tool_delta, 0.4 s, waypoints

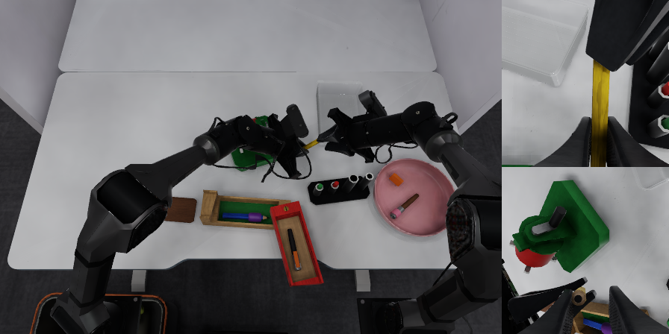R 176 721 388, -64 73 22, 65 67 -36, 26. L 122 754 382, 68 71 19, 29 -2 -96, 9. Camera 876, 0 91 41, 100 0 0

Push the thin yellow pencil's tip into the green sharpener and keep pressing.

R520493533504506520507 L499472433506486500491
